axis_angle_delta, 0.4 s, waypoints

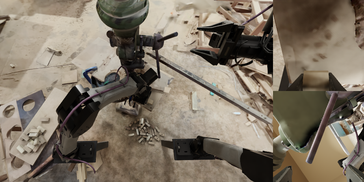R 323 -193 429, 33 93 -17, -54 4 -84, 57. L 259 -66 31, -7 -29 -96, 90 -44 7, 22. Camera 58 1 718, 35 -2 -94, -2 -100 1

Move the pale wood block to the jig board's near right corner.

right position: 0.0 0.0 -0.2; rotation: -0.66 0.74 -0.12 0.8; gripper: 5.8
left position: 0.0 -0.1 -0.9; rotation: 0.61 0.69 0.40 0.9; gripper: 0.0
